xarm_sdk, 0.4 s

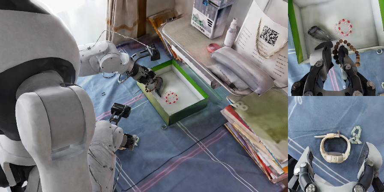R 206 -94 34, 39 31 -87, 62 -78 1, 95. L 432 34 126, 68 -18 -72, -24 -97 1, 10. Camera -24 -572 920, 37 53 -77, 83 -56 1
right.set_servo_cartesian([205.9, -94.3, 33.7, 179.6, -30.1, 38.8])
right.set_gripper_position(668)
left.set_servo_cartesian([431.8, 33.8, 126.0, 179.0, -44.3, -13.3])
left.set_gripper_position(74)

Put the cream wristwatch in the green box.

right.set_servo_cartesian([205.1, -93.9, 21.4, 179.6, -29.9, 38.8])
right.set_gripper_position(383)
left.set_servo_cartesian([478.2, 1.8, 101.6, 179.3, -50.1, -18.7])
left.set_gripper_position(0)
